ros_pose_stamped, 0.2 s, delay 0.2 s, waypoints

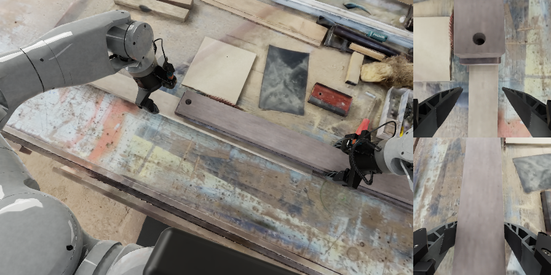R 381 -221 63, 3 43 -90, 100 -6 0, 70. L 404 274 64, 0 -20 -98, -100 8 -1, 78. Camera 86 27 835, 30 11 -95, 34 -94 0
right_pose: {position: {x: 0.3805, y: -0.2208, z: 0.0631}, orientation: {x: -0.709, y: -0.671, z: -0.159, w: 0.150}}
right_gripper: {position: 0.0698}
left_pose: {position: {x: 0.4040, y: 0.2737, z: 0.0636}, orientation: {x: 0.675, y: -0.731, z: 0.072, w: 0.069}}
left_gripper: {position: 0.0777}

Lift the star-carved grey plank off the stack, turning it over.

right_pose: {position: {x: 0.3806, y: -0.2215, z: 0.0621}, orientation: {x: -0.711, y: -0.668, z: -0.163, w: 0.148}}
right_gripper: {position: 0.0474}
left_pose: {position: {x: 0.4008, y: 0.2768, z: 0.0376}, orientation: {x: 0.677, y: -0.729, z: 0.072, w: 0.070}}
left_gripper: {position: 0.0788}
